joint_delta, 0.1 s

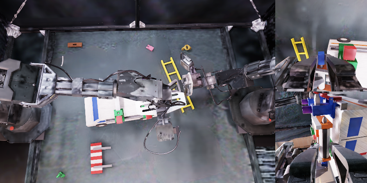R joints -24 1 62 -37 -57 106, 42 -71 140, -12 97 -19, 2 -19 -98, 17. L joints -2 29 -23 1 73 80, -13 -71 144, 2 -19 -98, -12 98 -19, 12. Camera -188 29 822, 34 -2 -94, -3 -100 1

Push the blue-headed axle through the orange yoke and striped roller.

R500500500500500500499 L507499505504499501488
